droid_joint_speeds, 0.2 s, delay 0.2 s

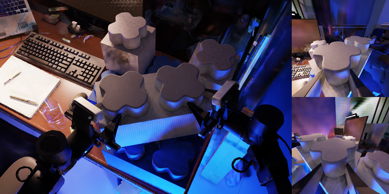R joints 8 76 80 -6 -39 -4, 394 -146 398, 68 73 -5, 73 -68 1, 52. L joints -29 71 77 -9 8 1, 361 77 401, 79 -60 -9, -60 -80 1, 51. Camera 24 -10 994, 53 0 -85, -2 -100 -1

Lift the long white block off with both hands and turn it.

[-0.06, 0.61, 0.65, -0.18, -0.76, -0.15, 0.66, -0.86, -0.06, -0.02, -0.06, -1.59, -0.08, 0.66]
